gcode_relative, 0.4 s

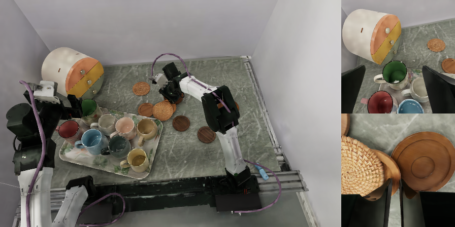R 448 -65 36, 33 33 -88, 81 -58 8, 11. L 282 314 342, 99 -8 -14, -10 -98 -14, 92. Camera -140 -40 909, 50 -2 -87, -7 -100 -2

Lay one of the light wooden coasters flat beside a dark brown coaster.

T1 G91 G1 X14.6 Y-6.6 Z34.4 A-4.5 B-8.6 C0.9 S0.0
